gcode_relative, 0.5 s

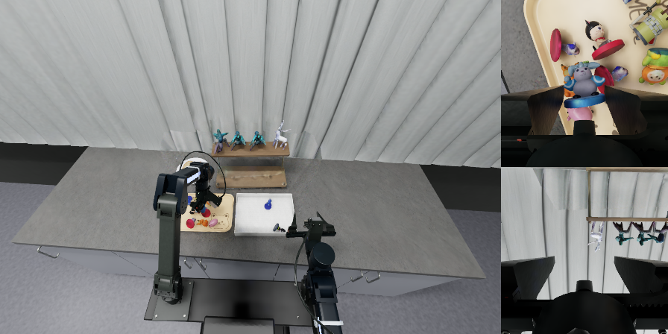R 244 -236 276, 100 3 -6, -3 100 -1, 84. L 365 223 89, -24 16 -96, 92 -27 -28, 45. Camera -107 -34 987, 63 2 -77, 2 -100 0

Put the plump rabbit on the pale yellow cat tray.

T2 G91 G1 X13.1 Y59.8 Z-7.6 A-0.5 B0.8 C-17.1 S0.5
